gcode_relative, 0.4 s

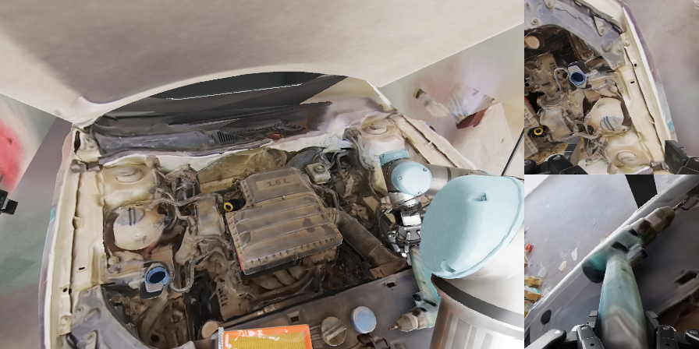R 523 -485 90, -52 -30 -80, 17 89 -43, 51. L 372 435 434, 48 -3 -88, 2 100 -2, 87. Camera 44 -41 776, 78 2 -62, 2 -100 0

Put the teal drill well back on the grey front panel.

T1 G91 G1 X-0.2 Y0.3 Z1.3 A0.0 B0.4 C0.0 S74.3
T2 G91 G1 X0.0 Y0.0 Z0.0 A0.0 B0.0 C0.0 S87.6
